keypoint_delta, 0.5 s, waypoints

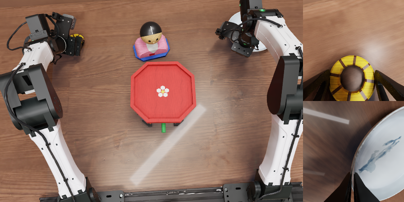R 315 814 486, 18 95 25, 48 -31 82, 5. L -304 828 531, 23 74 63, 95 -3 -31, 67. Camera 850, -2 94 33, 100 2 0

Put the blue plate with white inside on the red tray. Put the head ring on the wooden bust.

R475426460483495526471497519 L498468504460496522536491497
